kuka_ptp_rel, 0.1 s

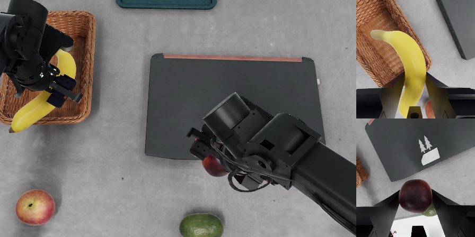R joints 43 82 68 -55 3 71, 242 -92 135, 27 21 -94, -44 -84 -31, 61. L joints -10 107 98 -68 4 23, 390 226 132, 17 -9 -98, -53 -85 -1, 39. Camera -3 -4 848, 42 -2 -91, -1 -100 1

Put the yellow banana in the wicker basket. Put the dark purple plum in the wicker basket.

R: PTP_REL {A1 0.35, A2 0.99, A3 0.79, A4 0.42, A5 -0.06, A6 -1.80}
R: GRIP(47.5)
L: PTP_REL {A1 0.98, A2 3.22, A3 4.45, A4 -1.63, A5 -0.33, A6 -1.00}
L: GRIP(24.6)
